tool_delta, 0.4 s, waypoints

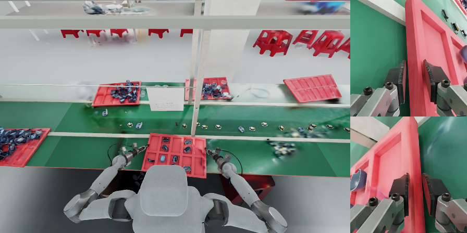R 251 1200 578, -41 50 76, 70 71 -9, 19. L -260 1204 613, 60 45 66, 67 -74 -11, 20. Camera 1231, -1 79 62, 100 1 0

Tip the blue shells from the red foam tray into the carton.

R469463521500499499481 L522467468500500500480
